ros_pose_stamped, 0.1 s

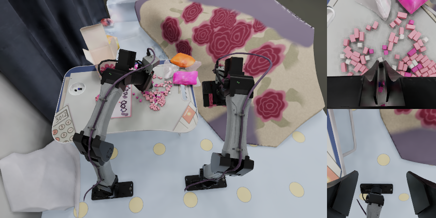R 274 -276 27, 45 1 -89, -2 -100 -2, 87. L 406 1 21, 42 -63 -65, -82 -58 4, 8. Camera -116 -25 702, 49 -3 -87, -9 -100 -2
right_pose: {position: {x: 0.2736, y: -0.2756, z: 0.0270}, orientation: {x: -0.973, y: 0.014, z: -0.232, w: 0.008}}
right_gripper: {position: 0.0870}
left_pose: {position: {x: 0.4056, y: 0.0013, z: 0.0212}, orientation: {x: 0.810, y: -0.411, z: 0.364, w: 0.206}}
left_gripper: {position: 0.0082}

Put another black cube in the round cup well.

right_pose: {position: {x: 0.2735, y: -0.2756, z: 0.0271}, orientation: {x: -0.973, y: 0.013, z: -0.232, w: 0.008}}
left_pose: {position: {x: 0.4061, y: -0.0013, z: 0.0191}, orientation: {x: 0.807, y: -0.420, z: 0.366, w: 0.198}}
left_gripper: {position: 0.0032}
